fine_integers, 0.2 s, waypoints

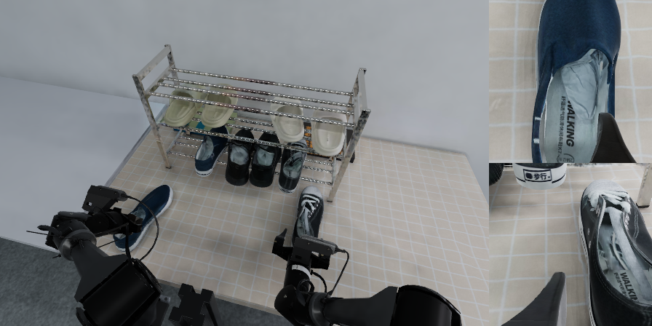R 267 -90 106, 92 -5 -40, -5 -100 1, 94. L 182 395 125, 58 -4 -81, -2 -100 3, 39. Camera -96 -20 789, 65 18 -74, 27 -96 0
26670,-9027,10558,25940,-507,17069,9387,18191,39537,12538,29561,-133,9424,3899

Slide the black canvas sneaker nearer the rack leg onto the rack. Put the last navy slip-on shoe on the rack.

25959,-9603,9625,25836,-425,16935,9500,17351,39679,12113,29365,-134,9500,3946
